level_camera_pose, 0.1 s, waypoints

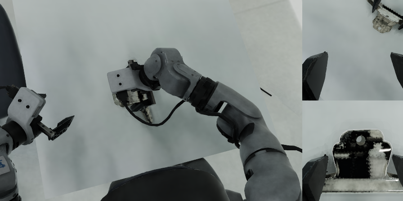R -59 703 182, -50 85 -16, -27 2 96, 80. L -209 614 127, 46 66 59, 81 -4 -58, 78. Camera 722, 0 97 23, 100 0 0
R485676295450585484473502596080 L448654282546566559581496442078

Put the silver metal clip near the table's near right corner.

R485676295450585485473501596038 L448654282546567559581497441080
